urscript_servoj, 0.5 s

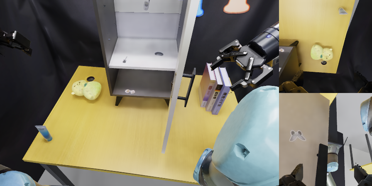R joints 55 -109 99 -34 -62 -159, 270 -231 551, -24 75 -61, -93 -35 -6, 88. L joints 72 -127 112 -103 -83 -14, 370 416 568, 47 -1 -88, 2 100 0, 88. Camera -119 -4 896, 69 2 -73, 2 -100 -1
servoj([0.9556, -1.9109, 1.7327, -0.6004, -1.0735, -2.7698]) # right
rq_move(0) # right
servoj([1.2547, -2.2161, 1.9558, -1.7973, -1.4448, -0.2493]) # left
rq_move(0) # left

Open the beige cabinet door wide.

servoj([0.9466, -1.9014, 1.7177, -0.5913, -1.0795, -2.7761]) # right
